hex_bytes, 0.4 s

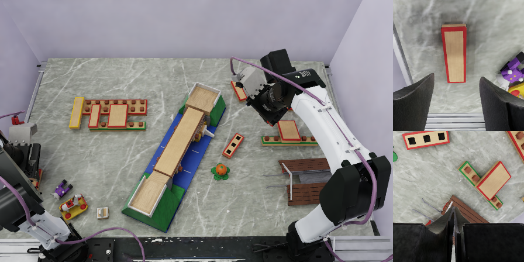R 223 772 518, -15 92 36, 65 -18 73, 0. L -477 914 394, 3 97 23, 100 -3 -1, 56. Camera 974, 3 85 52, 100 -3 0

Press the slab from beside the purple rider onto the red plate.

800800800800800800FFF7997ED8377F67F97B456C
